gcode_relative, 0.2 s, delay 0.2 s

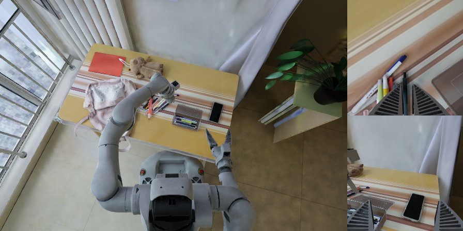R 335 -265 198, 93 -1 -38, 0 -100 1, 119. L 604 -3 25, 15 -17 -97, -75 -66 0, 18. Camera 52 2 1277, 33 -1 -94, -1 -100 1

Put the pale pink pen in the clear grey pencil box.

T2 G91 G1 X-11.9 Y16.7 Z23.1 A1.0 B1.3 C-0.1 S18.2
